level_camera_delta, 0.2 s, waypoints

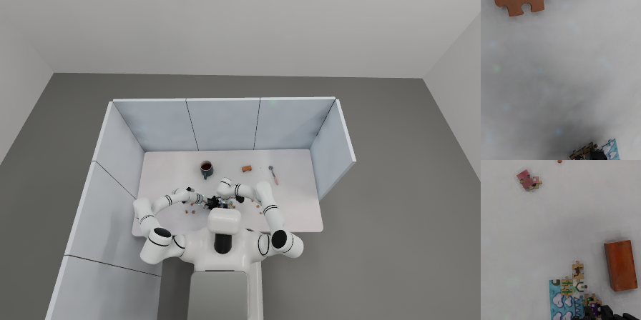R -59 1399 463, -1 100 0, -8 0 -100, 14. L -106 1417 486, 58 81 11, 38 -38 84, 0. Camera 1430, 2 87 50, 100 -2 0

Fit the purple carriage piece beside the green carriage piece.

R517508500501499499496 L500500500500500500500
